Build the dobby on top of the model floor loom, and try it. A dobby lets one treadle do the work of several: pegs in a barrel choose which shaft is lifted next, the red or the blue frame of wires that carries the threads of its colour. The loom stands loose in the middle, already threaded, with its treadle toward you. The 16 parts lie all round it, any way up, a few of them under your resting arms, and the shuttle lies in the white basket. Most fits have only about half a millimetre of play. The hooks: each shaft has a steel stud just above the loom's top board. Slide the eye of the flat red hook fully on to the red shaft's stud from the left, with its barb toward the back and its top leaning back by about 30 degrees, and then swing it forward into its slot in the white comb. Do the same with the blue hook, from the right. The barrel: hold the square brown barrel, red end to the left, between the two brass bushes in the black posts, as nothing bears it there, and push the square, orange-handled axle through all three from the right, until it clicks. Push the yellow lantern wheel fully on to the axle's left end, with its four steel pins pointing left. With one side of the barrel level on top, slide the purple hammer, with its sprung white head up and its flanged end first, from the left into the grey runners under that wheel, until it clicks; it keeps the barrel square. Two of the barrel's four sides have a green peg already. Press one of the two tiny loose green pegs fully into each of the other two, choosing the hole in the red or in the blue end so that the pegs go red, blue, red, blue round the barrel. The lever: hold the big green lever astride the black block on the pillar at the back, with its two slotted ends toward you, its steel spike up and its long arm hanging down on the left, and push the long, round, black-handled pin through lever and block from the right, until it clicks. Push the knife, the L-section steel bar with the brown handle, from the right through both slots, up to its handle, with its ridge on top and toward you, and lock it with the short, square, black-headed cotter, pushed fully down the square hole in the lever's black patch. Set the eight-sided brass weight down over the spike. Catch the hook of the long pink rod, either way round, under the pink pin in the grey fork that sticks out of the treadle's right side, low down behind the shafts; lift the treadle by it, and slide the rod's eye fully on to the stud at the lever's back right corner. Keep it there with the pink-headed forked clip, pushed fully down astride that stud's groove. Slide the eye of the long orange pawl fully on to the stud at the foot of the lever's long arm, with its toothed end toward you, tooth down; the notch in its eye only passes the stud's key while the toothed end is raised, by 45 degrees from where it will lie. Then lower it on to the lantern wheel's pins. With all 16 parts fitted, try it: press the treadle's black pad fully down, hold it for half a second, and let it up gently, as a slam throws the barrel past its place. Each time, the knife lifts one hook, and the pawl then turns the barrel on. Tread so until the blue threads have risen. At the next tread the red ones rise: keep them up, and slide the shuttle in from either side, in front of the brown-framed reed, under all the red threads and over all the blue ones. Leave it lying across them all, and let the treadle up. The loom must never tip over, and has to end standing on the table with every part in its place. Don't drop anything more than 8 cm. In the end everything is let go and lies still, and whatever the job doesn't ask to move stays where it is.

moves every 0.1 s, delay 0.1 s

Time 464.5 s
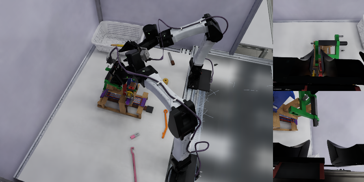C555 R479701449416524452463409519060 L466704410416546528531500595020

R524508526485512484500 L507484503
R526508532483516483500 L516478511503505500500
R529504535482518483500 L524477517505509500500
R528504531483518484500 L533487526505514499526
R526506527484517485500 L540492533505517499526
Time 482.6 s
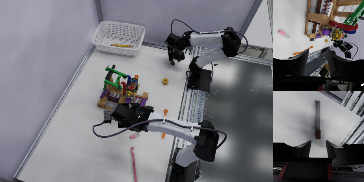C555 R563759494494588547599500514050 L496720374482571569498430572060

R496513506
R496512505
R495511505
R496510504
R497510504
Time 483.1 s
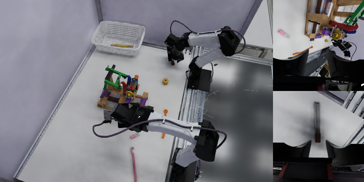C555 R563763496494588547599499514050 L496720374482571569498430572060

R496509504
R497509504
R497509503
R498507502
R498506501
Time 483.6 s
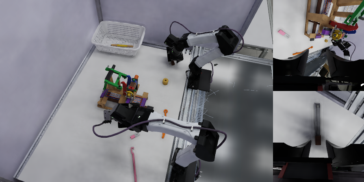C555 R563765497494588547599500514050 L496720374482571569498430571060

R499505501
R499505501
R500505500
R499504500
R499504500
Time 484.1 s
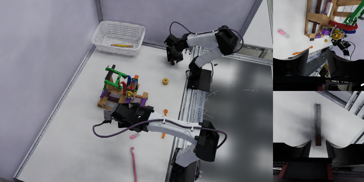C555 R562766497493588547599500514050 L496720374482571569498430571060

R499501500
hold
hold
R500500500500500499460
R500500500500500499460
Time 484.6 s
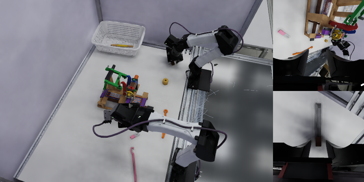C555 R562766497492588547599500515044 L496720374482571569498430571060

R500500500500500499463
R500499500500501499481
R500499501500501499481
R501499501500501499481
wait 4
R500496500
R500492499
R500485498
R500477497
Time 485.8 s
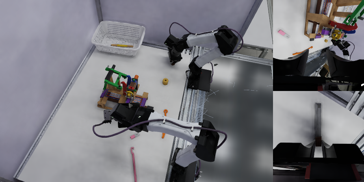C555 R562766497493588547599500515020 L496720374482570569498430571060

R493467496501496501490
R486459496502492502490
R479458493502485502490
R476461489501480501490
R475466486501475499490
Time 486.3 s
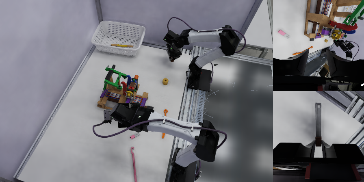C555 R558756496488588547597501524020 L496720374482570569498430571060

R475470485500473499490
R474472485500472499490
R474474485500472499490
R473474484501471499490
R472474484501471500490
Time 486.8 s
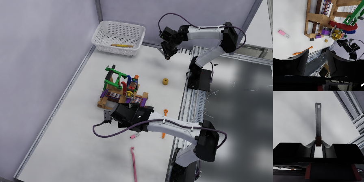C555 R548747491475588541585499553020 L496720374482570569498430571060

R472475484502471500490
R472475484502471501490
R473475483502470501490
R473475482502470501490
R473475482502470501490
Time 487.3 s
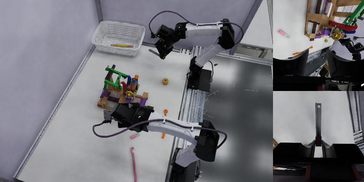C555 R539740486464588532563497578020 L496720374482570569498430571060

R472476482502470501490
R473476482502470501490
R473476482502469502490
R474476481502469502490
R474477481502469502490
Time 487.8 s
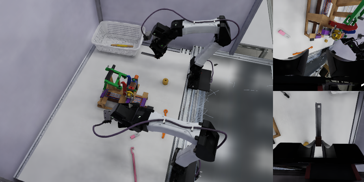C555 R530734481456588521533494594020 L496720374482570569498430571060

R474477481502469502490
R474477481502469502490
R475477481502469503490
R475477481503468503490
R476478481502468503490
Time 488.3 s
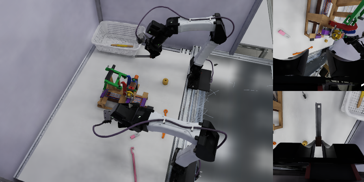C555 R521729476453588508500491600020 L496720374482570569498430571060

R476479481502468503490
R476479482502468503490
R477479481502468503490
R477479482501468504490
R478480482501467504490
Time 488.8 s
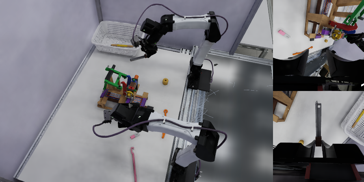C555 R513725472453588496467487593020 L496720374482570569498430571060

R479481483501467504490
R479481484501467504490
R479481484500468504490
R480482485499468505490
R481482485499467505490
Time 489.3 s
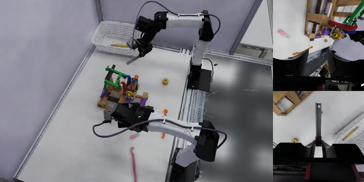C555 R504721470455588483438483576020 L496720374482570569498430571060

R483483485499467505490
R483482484498467506490
R484483483498468506490
R485483476497469506490
R485483470497470506490
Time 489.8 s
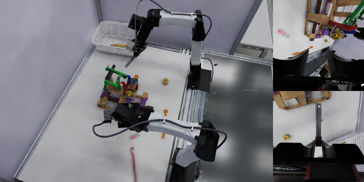C555 R496718467461587471416479550020 L496720374482570569498430571060

R490485471496477505490
R494487468495483504490
R498489468495489502490
R498488469495492502490
R497488472495494502490
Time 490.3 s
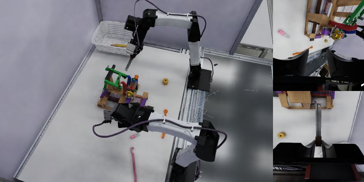C555 R492717461465587464408476532020 L496720374482570569498430571060

R498489477494496502490
R499490480495497502490
R498489481495498502490
R497489479495498502490
R496489479495499502490
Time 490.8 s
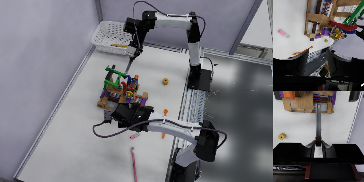C555 R491717456466587463407476528020 L496720374482570569498430571060

R496489481495500502490
R497489485495500502490
R497488489495500503490
R496488491495500503490
R496488491495500503490
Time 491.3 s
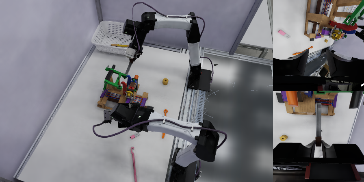C555 R491717454467587462407477527020 L496720374482570569498430571060

R496488490495500503490
R497490491496500503490
R499493492496500502490
R500496493
R499496496
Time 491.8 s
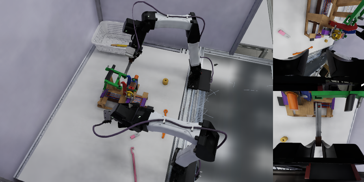C555 R490715452466585460407476529020 L496720374482570569498430571060

R500497498
R500497499
R500498500
R501498501
R502498501
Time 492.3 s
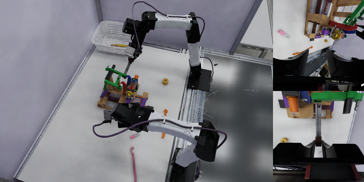C555 R490715451465584458407476529020 L496720374482570569498430571060

R502498501
R502499501
R502499501
R502499501
hold
R501502501
R501503501
R500503501
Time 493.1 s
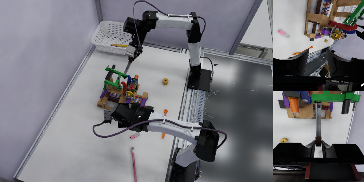C555 R490713451464583458408475529020 L496720374482570569498430571060

R500503501
R500503501
R500503501
R500503500
R500502500
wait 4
R500501499
hold
hold
hold
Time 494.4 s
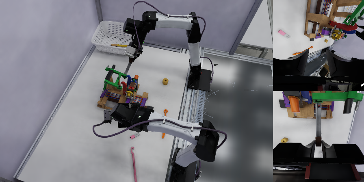C555 R491714451465584458407476529020 L496720374482570569498430571060

hold
hold
R499500499
hold
hold
R499500499
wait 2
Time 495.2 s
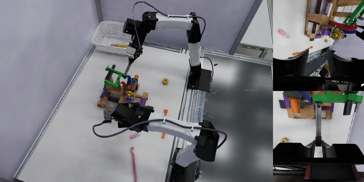C555 R490714450465584458407475528020 L496720374482570569498430571060

R499500499
hold
R499500498
R499500498
R499500498
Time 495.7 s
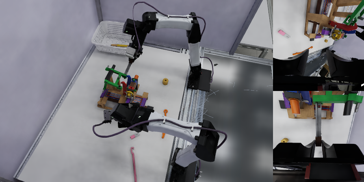C555 R490714450465584459407475529020 L496720374482570569498430571060

R498500498
R498500498
R498500498
R498500498
R498500499
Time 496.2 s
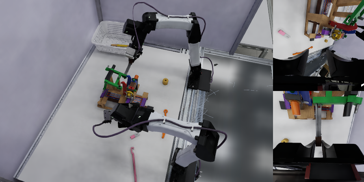C555 R490714449465584459408475529020 L496720374482570569498430571060

hold
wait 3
R498500497
R498500496
R498500494
R498500494
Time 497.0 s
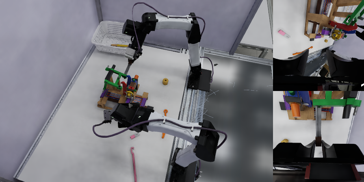C555 R490714448465584458407475528020 L496720374482570569498430571060

R498500494
R498500494
R498500494
R498500494
R498500494
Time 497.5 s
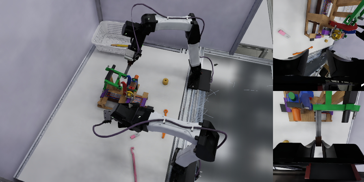C555 R489714445465584459407475528020 L496720374482570569498430571060

R497501493
R497500493
R497500493
R497500494
R498500494
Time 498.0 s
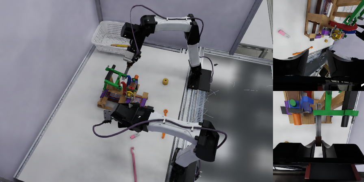C555 R488714443465584458407475528020 L496720374482570569498430571060

R498500494
R498500494
R497500494
R497500493
R497500493
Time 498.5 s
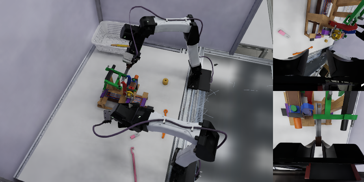C555 R487714440465584459407475528020 L496720374482570569498430571060

R498500494
R498500494
R497500494
R497500493
R497500493
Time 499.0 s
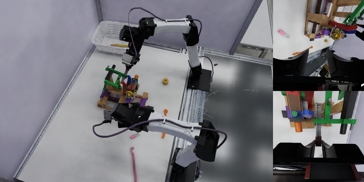C555 R487714437465584459407475528020 L496720374482570569498430571060

R498500494
R498500494
R497500494
R497500493
R497500494
